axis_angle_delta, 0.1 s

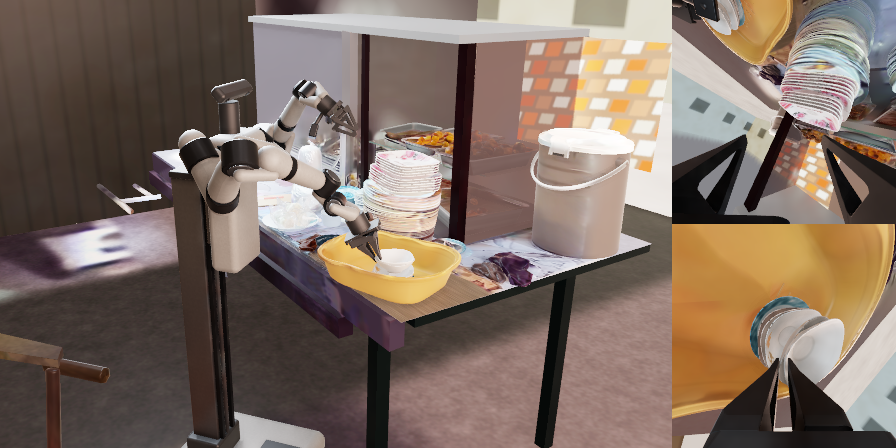R 457 -66 99, 47 11 -87, 85 19 49, 11. L 278 256 374, 78 2 -63, -34 85 -40, 89. Camera 913 -1656 799, -32 88 -34, 94 34 0

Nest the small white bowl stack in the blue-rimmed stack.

right position: 0.0 0.1 -1.4; rotation: -0.09 0.72 0.68 0.4; gripper: 0.0
left position: 0.0 0.0 0.0; rotation: 0.47 -0.06 0.88 0.1; gripper: 8.9
